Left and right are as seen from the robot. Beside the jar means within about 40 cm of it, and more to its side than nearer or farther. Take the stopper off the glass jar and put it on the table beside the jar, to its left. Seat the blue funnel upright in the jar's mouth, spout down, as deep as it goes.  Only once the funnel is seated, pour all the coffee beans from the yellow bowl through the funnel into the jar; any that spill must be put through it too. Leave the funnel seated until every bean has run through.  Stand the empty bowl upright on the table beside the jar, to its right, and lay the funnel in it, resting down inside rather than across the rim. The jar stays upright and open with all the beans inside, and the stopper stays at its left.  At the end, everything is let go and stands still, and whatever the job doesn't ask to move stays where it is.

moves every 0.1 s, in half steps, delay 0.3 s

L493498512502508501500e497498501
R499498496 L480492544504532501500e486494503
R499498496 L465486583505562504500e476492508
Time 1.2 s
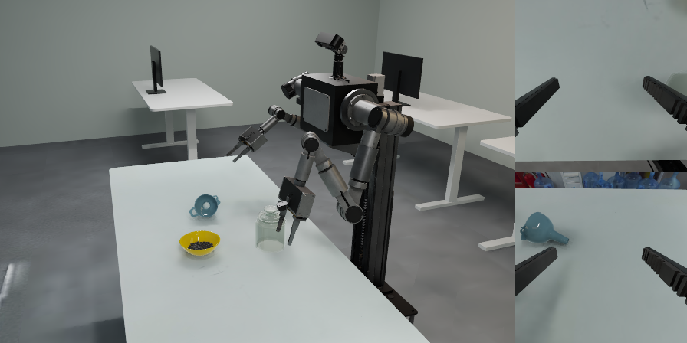C521 R469684788425560472465501594092e582666845 L523688597475596491470501595092e578670608

L459476617506582507500e465488513
L466468639507596509500e458484515
L481462646508602514500e458482515
L496458639505598515500e460482515
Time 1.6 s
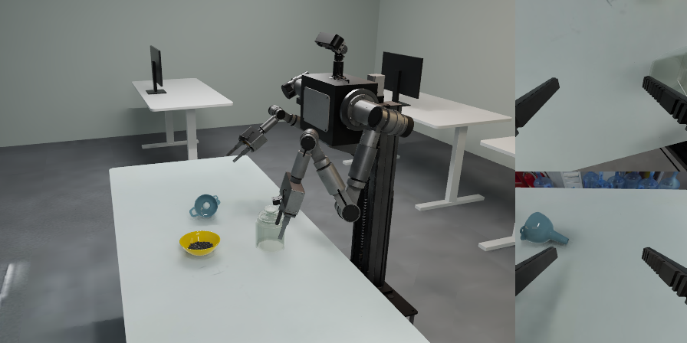C521 R469684788425560472465501594092e582666845 L517686614472596506511497599092e575669610

L509462620503588514500e463482514
L514468590504568512500e472486511
L511480551504540508500e483490506
L503492516501514503500e493496502
